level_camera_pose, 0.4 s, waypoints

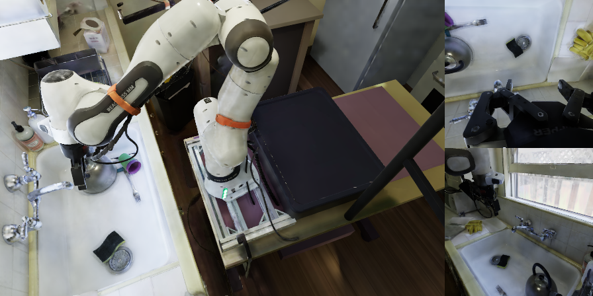R -431 771 426, -13 95 -27, 34 -21 -92, 81. Camera 1079, 0 82 57, 100 0 0
R392693356487595473534479408081

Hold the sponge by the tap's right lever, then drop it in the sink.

R391732347496598482560488421081
